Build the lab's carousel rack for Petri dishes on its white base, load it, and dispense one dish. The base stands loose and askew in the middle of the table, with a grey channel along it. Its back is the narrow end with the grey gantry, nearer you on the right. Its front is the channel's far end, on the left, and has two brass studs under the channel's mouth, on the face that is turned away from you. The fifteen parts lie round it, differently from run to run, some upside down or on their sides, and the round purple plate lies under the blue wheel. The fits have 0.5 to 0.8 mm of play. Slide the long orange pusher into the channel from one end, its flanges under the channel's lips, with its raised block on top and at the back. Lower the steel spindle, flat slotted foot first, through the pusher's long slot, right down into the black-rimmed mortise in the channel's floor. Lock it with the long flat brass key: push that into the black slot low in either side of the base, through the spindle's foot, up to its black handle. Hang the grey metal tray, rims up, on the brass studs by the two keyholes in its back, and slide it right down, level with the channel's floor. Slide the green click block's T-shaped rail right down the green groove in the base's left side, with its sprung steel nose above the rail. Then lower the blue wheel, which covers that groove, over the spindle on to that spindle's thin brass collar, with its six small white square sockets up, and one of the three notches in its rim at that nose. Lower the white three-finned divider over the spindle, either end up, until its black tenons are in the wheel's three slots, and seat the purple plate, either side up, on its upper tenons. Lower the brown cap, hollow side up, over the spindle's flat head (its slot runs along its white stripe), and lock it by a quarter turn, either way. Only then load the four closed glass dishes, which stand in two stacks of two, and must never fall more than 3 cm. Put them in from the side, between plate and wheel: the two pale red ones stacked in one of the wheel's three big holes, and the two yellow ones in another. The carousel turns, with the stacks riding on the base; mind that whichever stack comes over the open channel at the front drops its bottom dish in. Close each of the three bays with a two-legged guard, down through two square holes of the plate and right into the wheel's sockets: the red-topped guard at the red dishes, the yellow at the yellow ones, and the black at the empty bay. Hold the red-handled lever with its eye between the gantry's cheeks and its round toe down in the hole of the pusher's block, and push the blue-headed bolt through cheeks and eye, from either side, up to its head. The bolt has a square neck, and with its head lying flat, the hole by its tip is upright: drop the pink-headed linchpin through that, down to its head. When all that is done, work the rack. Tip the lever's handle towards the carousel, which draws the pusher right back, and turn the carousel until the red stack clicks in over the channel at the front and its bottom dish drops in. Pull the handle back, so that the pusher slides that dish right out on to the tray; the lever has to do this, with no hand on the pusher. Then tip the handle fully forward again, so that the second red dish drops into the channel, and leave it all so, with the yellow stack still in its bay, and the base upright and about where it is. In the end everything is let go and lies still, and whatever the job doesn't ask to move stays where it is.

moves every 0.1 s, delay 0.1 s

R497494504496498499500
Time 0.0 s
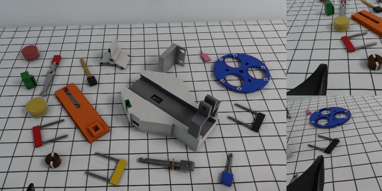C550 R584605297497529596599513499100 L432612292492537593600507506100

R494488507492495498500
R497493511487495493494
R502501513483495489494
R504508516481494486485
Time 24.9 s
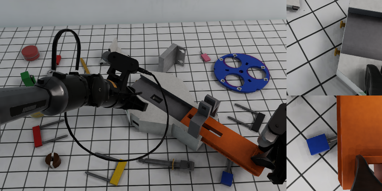C550 R555627317459586531564502577030 L488628358533575558587499451007

R467500530502499499490 L499504497
R468500528 L499504497
R477500520 L499504498
R481500517 L499504498
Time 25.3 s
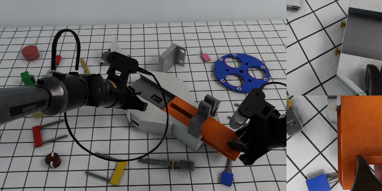C550 R546627325458585531564503577030 L488628358533575558587500451007

R483500515 L499504497
R483500515 L499504497
R485500514 L500504497
R489500510 L499504498
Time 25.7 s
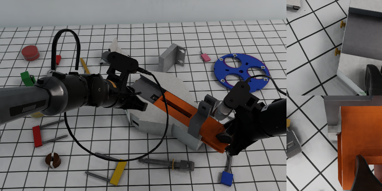C550 R540627329459586531564503577030 L488628358533575558587500451007

R490501508 L500504498
R491500508 L500504497
R491500508 L500503498
R491501508 L500503498
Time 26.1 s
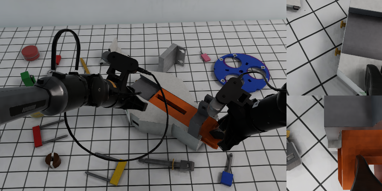C550 R537627332459586531564503577030 L488628358533575558587500451007

R492500507 L500503498
R493501506 L500503498
R495501504 L500503498
R497501503 L500503498
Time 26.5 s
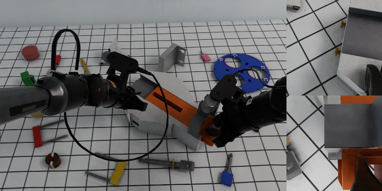C550 R535627334459586531564503577030 L488628358533575558587500451007

R498501502 L500503498
R499501502 L500503498
L500503498
L500503498
L500503498
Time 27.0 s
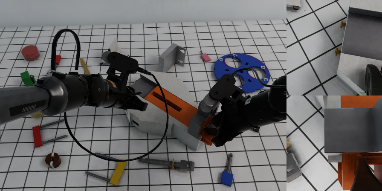C550 R535627334459586531564502577030 L488628358533575558587500451007

L500503498
L500503498
L500503498
L500503498
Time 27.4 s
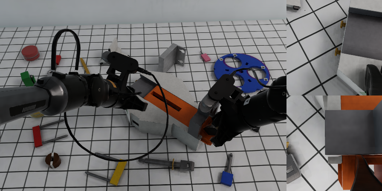C550 R535627334459586532564502577030 L488628358533575558587500451007

L500503498
L500503498
R500500500501499500514 L500490498
R500500500501499500512 L500477498
R505491496500500500510 L501467495497499499500
R511482490 L505456496498497497500
R517471484499502502500 L512457495497493492500
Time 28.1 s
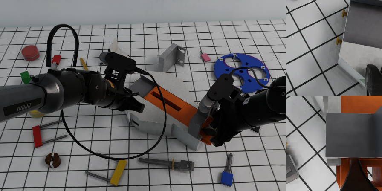C550 R535625334459585534562499578041 L485628353530582549588497453007

R522465479500502503500 L517459497497489488500
R519474482499502503500 L519460504502490488500
R520474483502505507500 L523462503502489487500
R521471484505507511500 L525464501501488485500
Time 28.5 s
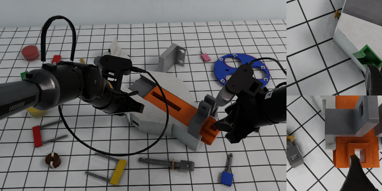C550 R540615331457582537564498577041 L485627348527586542593487465007

R517475486505506510500 L523464503503490487500
R509472498504507514500 L523466501501489486500
R503469508503507518500 L524469498499487486500
R500471521502507520500 L524471495497485485500
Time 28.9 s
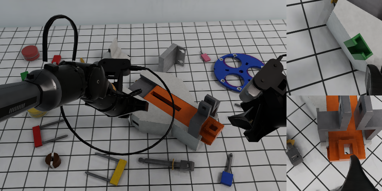C550 R545607330452575545569501573041 L487627344528588538595479478007

R497474531502505520500 L524472495497485486500
R495480531501503517500 L523472498499488488500
R498488534501502516500 L523473497499487488500
R500493536501502515500 L524474495497486487500
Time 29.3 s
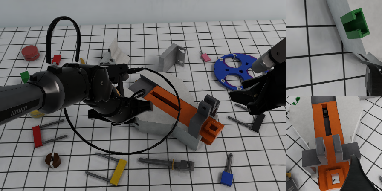C550 R545600342442563552573512568041 L489628338529590531595470499007

R500495526501501511500 L522473500500489488500
R502493520502501510500 L523473498499488488500
R503489515503501509500 L523474496498487488500
R502490510502500507500 L525476493495484488507
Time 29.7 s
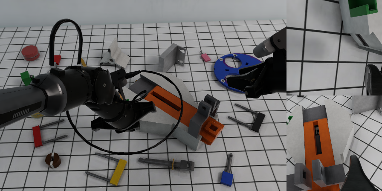C550 R546600350438557554573516566041 L491629333530592525592465518007

R500492505501500506500 L525476492494483488507
R498494500500499505500 L526476492493482488507
R498494499499499504500 L525478491493482489500
R499495498499499504500 L526478492492482489505
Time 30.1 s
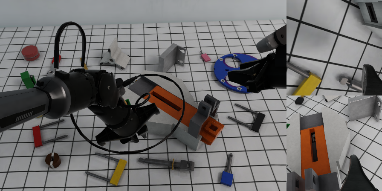C550 R546599352437555556573517566041 L494630328531593517585465539015

R499495498499500504500 L526478492492482490500
R499497498499500503500 L526477493492482491505
R499498499 L526478494492481491500
L525477497492481491506
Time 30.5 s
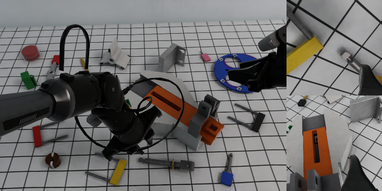C550 R546599352436553555572519567041 L497631320532595506572472564021

L526476499492481492500
L525475501492481492506
L524474502493481493500
L522474505493481494505
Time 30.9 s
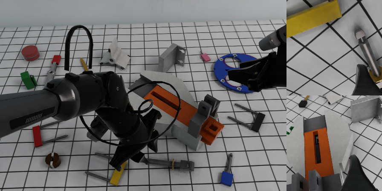C550 R546598352435553555572520566041 L499631315533594496555484582028

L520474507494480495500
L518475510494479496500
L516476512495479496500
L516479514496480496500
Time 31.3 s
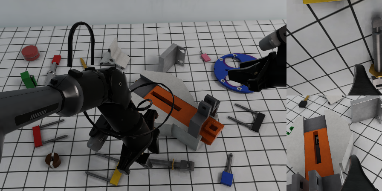C550 R546598352435553555572520566041 L501630313532594489536499593031

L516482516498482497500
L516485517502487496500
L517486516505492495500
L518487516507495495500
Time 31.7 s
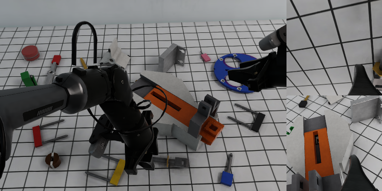C550 R546598352435553555572520566041 L501631313531594485522508597031

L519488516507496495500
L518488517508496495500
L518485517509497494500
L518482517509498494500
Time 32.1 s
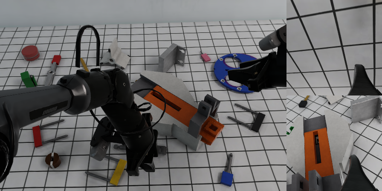C550 R546598352435553555572520566041 L501634313531594484519510598031

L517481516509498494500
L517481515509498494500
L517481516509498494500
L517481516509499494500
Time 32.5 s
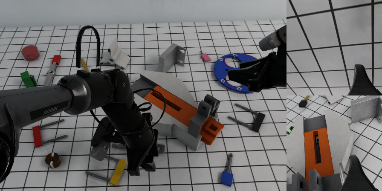C550 R546598352435553555572520566041 L501634313532594485518510598031

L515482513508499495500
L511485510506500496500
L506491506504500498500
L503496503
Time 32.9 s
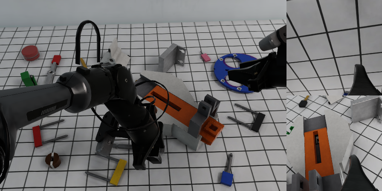C550 R546598352435553555572520566041 L505630317535593492517502598031

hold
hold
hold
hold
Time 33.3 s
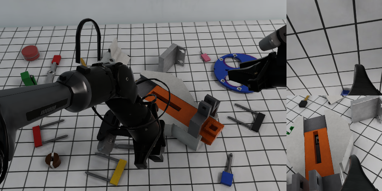C550 R546598352435553555572520566041 L505629317536593492517502598031

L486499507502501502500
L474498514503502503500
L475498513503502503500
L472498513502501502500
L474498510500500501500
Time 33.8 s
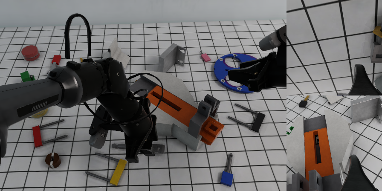C550 R546598352435553555572520566041 L499628321534594496517498599031

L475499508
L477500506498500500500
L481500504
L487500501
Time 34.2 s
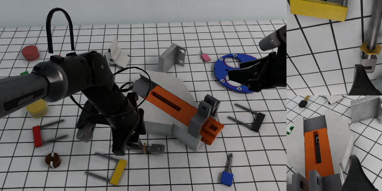C550 R546598352435553555572520566041 L493628325534594496516498599031

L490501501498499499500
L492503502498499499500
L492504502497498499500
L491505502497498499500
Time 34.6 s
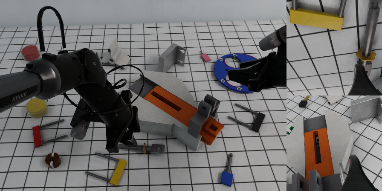C550 R546598352435553555572520566041 L490627326535594497515498599031

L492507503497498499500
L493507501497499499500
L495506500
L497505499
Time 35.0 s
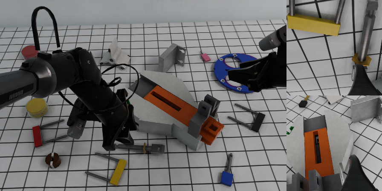C550 R546598352435553555572520566041 L489628327536593497513499599031

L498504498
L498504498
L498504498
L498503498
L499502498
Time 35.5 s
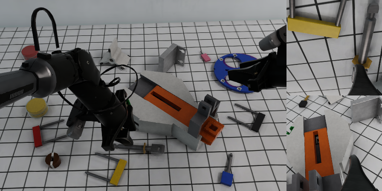C550 R546598352435553555572520566041 L488629327536593495513500599031

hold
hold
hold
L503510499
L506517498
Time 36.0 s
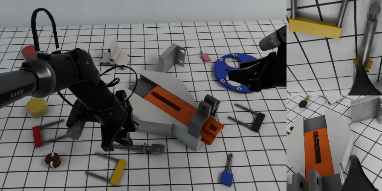C550 R546598352435553555572520566041 L488629327536593494513501599031

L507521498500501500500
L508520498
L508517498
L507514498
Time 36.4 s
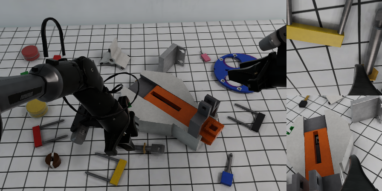C550 R546598352435553555572520566041 L490635326536593494513502599031

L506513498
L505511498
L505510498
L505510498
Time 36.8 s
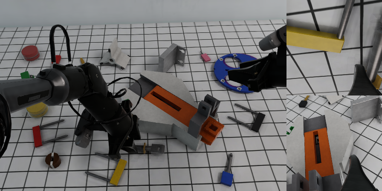C550 R546598352435553555572520566041 L491638326537593494514501599031

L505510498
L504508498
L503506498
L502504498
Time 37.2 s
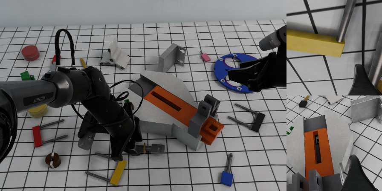C550 R546598352435553555572520566041 L492640326537593494513501599031

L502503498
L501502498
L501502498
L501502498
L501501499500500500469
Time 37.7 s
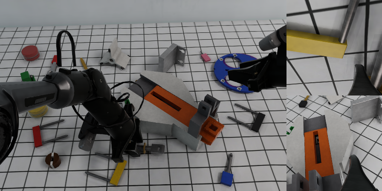C550 R546598352435553555572520566041 L492641326536593493514502599031

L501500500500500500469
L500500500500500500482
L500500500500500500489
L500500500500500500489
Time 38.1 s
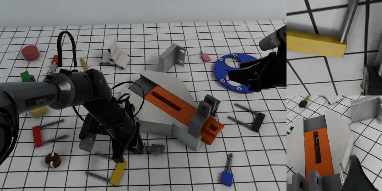C550 R546598352435553555572520566041 L492641326536593494514501599012

L500500500500500500489
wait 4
L500489500
L500478501501501500490
L500466507507506501490
L501455514512510501490
L501453520517513502490
L500454521519515503490
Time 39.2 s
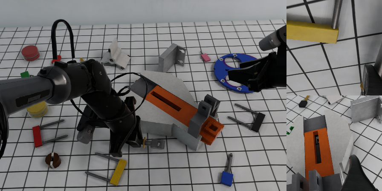C550 R546598352435553555572520566041 L492633328535594498520495598012

L499458521521516504490
L498459522522516504490
L498460523522515504490
L499460525523515504490
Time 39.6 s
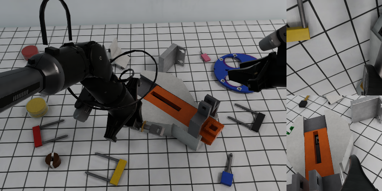C550 R546598352435553555572520566041 L492621333531594512538476589012

L500460526524514505490
L500459527525514504490
L501459527525513504490
L501458527526513504490
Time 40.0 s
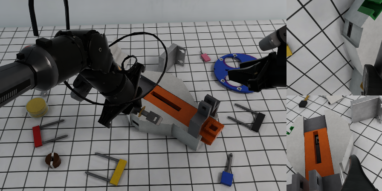C550 R546598352435553555572520566041 L491613339528592527553461575012

L502459527526513504490
L502459527526513504490
L502460527527513504490
L503461526527513504490
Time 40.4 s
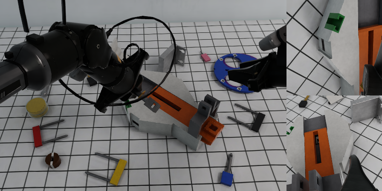C550 R546598352435553555572520566041 L492605346529586543565450557012

L504463525527512504490
L504466522526512505490
L504469521526512505490
L504470520527512505490
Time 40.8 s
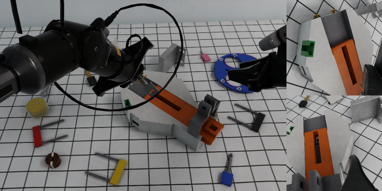C550 R546598352435553555572520566041 L493599352531575558575443534012

L504471520527512505490
L505472519527512506490
L505473517527512506490
L506475516527513507490
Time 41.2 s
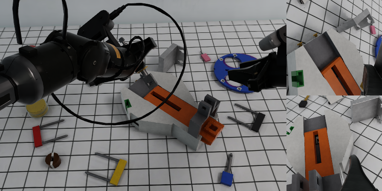C550 R546598352435553555572520566041 L493596357534563570582444510012

L506478514526513507490
L506481513525513508490
L506484513525512508490
L507486513525512508490
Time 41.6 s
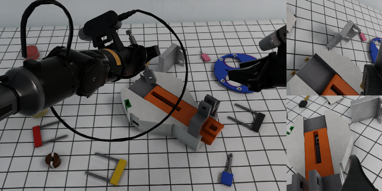C550 R546598352435553555572520566041 L495594359539550577587454485012

L508491511524512509490
L509494509523513510490
L511499507522514511490
L512502506521515510490
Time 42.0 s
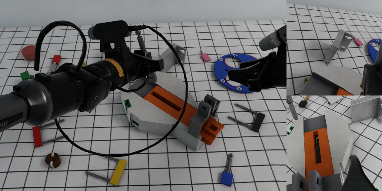C550 R546598352435553555572520566041 L499597361546540580588469465012

L513507504520516511490
L513511502519516510490
L510504501515511506490
L508503501512509504490
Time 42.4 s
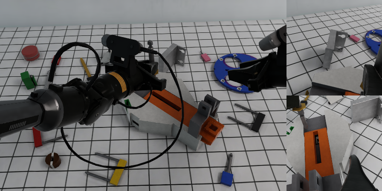C550 R546598352435553555572520566041 L503605361554534577583488446012

L506501501511508503490
L506502502510507502490
L505502501509506502490
L503496502507504500490
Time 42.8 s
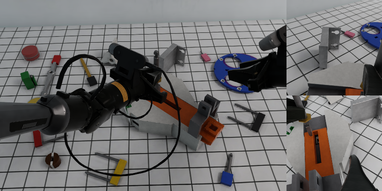C550 R546598352435553555572520566041 L504610360559533574579495439012

L502494503506503499490
L501493504505502499490
L501495504505502499490
L501496503505502499490
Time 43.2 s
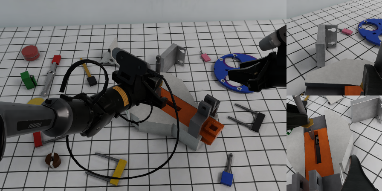C550 R546598352435553555572520566041 L505612359560532573578497437012

L501497503505502499490
L500496503505501498490
L499495504504501498490
L499493504503500498490
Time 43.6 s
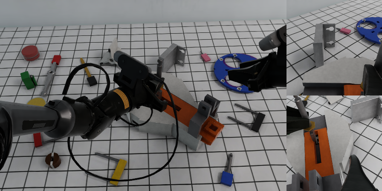C550 R546598352435553555572520566041 L506613359562531573576499436012

L498492504
L498492504
L498492504
L498492504
L500493503
